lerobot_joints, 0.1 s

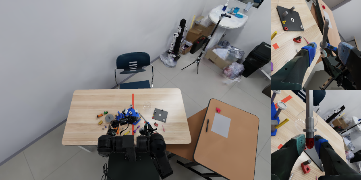R joints -41 16 -17 107 -35 -27 2, 225 -126 173, 98 5 -17, 15 -74 65, 13. L joints 0 -12 16 98 -75 -19 55, 258 -43 220, 30 -94 -18, -46 -31 83, 35. Camera -172 -30 1359, 53 0 -85, -1 -100 -1
{"right_j1.pos": -41.5, "right_j2.pos": 15.7, "right_j3.pos": -17.2, "right_j4.pos": 106.6, "right_j5.pos": -35.4, "right_j6.pos": -27.3, "right_j7.pos": 1.8, "right_grip.pos": 13, "left_j1.pos": 0.1, "left_j2.pos": -12.4, "left_j3.pos": 15.5, "left_j4.pos": 98.2, "left_j5.pos": -74.7, "left_j6.pos": -18.6, "left_j7.pos": 55.3, "left_grip.pos": 37}

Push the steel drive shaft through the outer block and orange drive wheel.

{"right_j1.pos": -41.5, "right_j2.pos": 15.7, "right_j3.pos": -17.2, "right_j4.pos": 106.6, "right_j5.pos": -35.4, "right_j6.pos": -27.4, "right_j7.pos": 1.8, "right_grip.pos": 0, "left_j1.pos": -0.1, "left_j2.pos": -11.0, "left_j3.pos": 16.2, "left_j4.pos": 98.9, "left_j5.pos": -72.4, "left_j6.pos": -15.9, "left_j7.pos": 54.9, "left_grip.pos": 25}
